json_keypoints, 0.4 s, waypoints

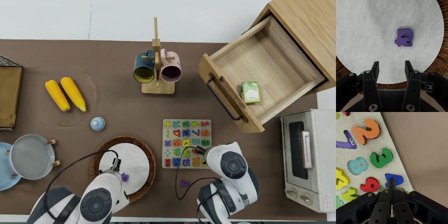R 418 -187 23, 1 1 -100, -42 -91 -1, 0. L 343 205 72, 4 16 -99, -97 26 0, 47. Camera 481 -15 859, 15 0 -99, 1 -100 0
{"right": {"points": [416.7, -187.6, 143.5, 422.2, -177.6, 23.6, 413.5, -196.0, 23.4]}, "left": {"points": [338.1, 186.2, 190.8, 310.8, 214.1, 72.4, 375.5, 196.8, 72.4]}}

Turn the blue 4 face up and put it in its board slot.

{"right": {"points": [417.4, -188.3, 143.3, 429.8, -160.4, 23.4, 404.4, -215.1, 23.2]}, "left": {"points": [337.9, 185.5, 190.8, 310.3, 214.3, 72.6, 375.8, 196.5, 72.5]}}
